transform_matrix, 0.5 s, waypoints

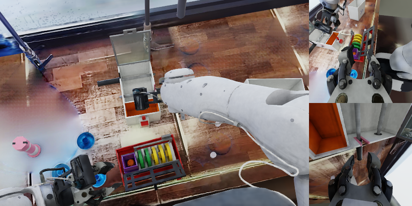R 564 -91 77, 46 -1 -89, 89 -2 46, 37. L 298 120 186, 20 -90 -38, -98 -21 0, 37. Camera 188 38 898, 37 -8 -92, -21 -98 0
right matrix: 0.025 0.888 0.459 0.564 1.000 -0.023 -0.012 -0.091 0.000 0.459 -0.888 0.077; gripper: 0.037
left matrix: 0.081 -0.977 0.199 0.298 -0.371 -0.215 -0.904 0.120 0.925 0.000 -0.379 0.186; gripper: 0.037

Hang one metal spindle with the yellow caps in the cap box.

right matrix: 0.025 0.889 0.458 0.570 1.000 -0.022 -0.012 -0.088 -0.001 0.458 -0.889 0.058; gripper: 0.038
left matrix: 0.082 -0.977 0.199 0.298 -0.370 -0.215 -0.904 0.120 0.925 0.000 -0.379 0.186; gripper: 0.038
